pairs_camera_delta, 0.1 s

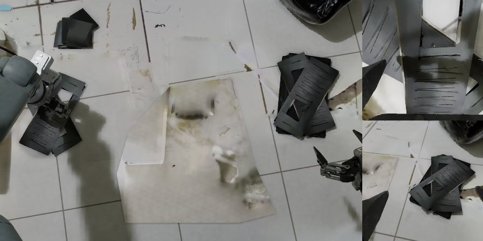R 356 43 1128, -31 -61 73, 92 -38 7, 101. L -363 -35 1349, -1 20 98, 90 44 -8, 101. Camera 1331, 0 -21 -98

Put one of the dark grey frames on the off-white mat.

L: position x=+3 y=+5 z=+4 rotation rx=-0.3 ry=+0.2 rz=+0.3
